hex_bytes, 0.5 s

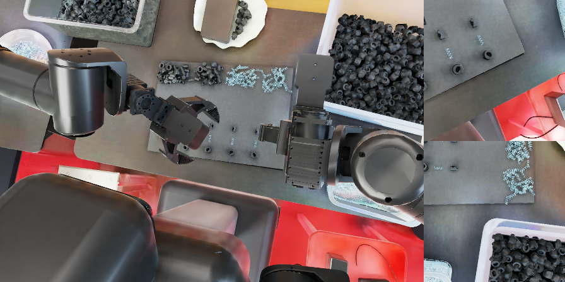R 61 670 80, 2 98 20, 99 1 -13, 94. L -134 746 75, 39 88 -27, -56 -1 -83, 94. Camera 850, -16 98 10, 99 16 0

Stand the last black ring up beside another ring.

80080080080080080000074B82C6F383E625786005
